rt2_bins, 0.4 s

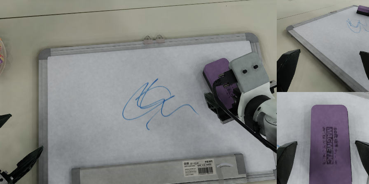R 306 -152 38, 63 24 -74, 33 -94 -2, 77. L 233 225 65, 67 -70 -23, -71 -70 7, 82. Camera 96 29 672, 32 -2 -95, -6 -100 0

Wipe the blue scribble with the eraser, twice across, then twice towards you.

0 128 128 127 128 129 129 63 128 128 128 128 128 128 0
